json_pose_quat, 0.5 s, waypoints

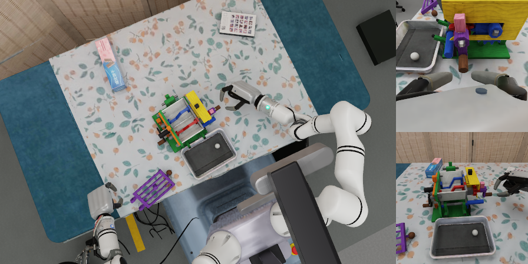R 433 -125 88, -10 86 -51, 99 12 0, 25, tips -11 73 129, -10 122 136, -17 87 81, -34 86 77, -53 91 74. L 300 380 97, -8 -38 -92, 98 12 -14, 30, tips -5 68 134, -4 122 141, 7 85 85, 25 87 81, 44 93 78. Camera 255 77 1385, 10 -5 -99, -44 -90 0
{"right": {"position": [0.433, -0.125, 0.088], "rotation": [0.372, -0.577, -0.648, -0.330], "gripper": 0.025, "thumb": [-0.011, 0.073, 0.129], "index": [-0.010, 0.122, 0.136], "middle": [-0.017, 0.087, 0.081], "ring": [-0.034, 0.086, 0.077], "little": [-0.053, 0.091, 0.074]}, "left": {"position": [0.300, 0.380, 0.097], "rotation": [0.094, 0.642, 0.741, -0.173], "gripper": 0.030, "thumb": [-0.005, 0.068, 0.134], "index": [-0.004, 0.122, 0.141], "middle": [0.007, 0.085, 0.085], "ring": [0.025, 0.087, 0.081], "little": [0.044, 0.093, 0.078]}}

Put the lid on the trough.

{"right": {"position": [0.434, -0.123, 0.090], "rotation": [0.371, -0.576, -0.648, -0.333], "gripper": 0.032, "middle": [-0.017, 0.087, 0.082]}, "left": {"position": [0.350, 0.317, 0.071], "rotation": [-0.130, 0.670, 0.682, -0.264], "gripper": 0.027}}
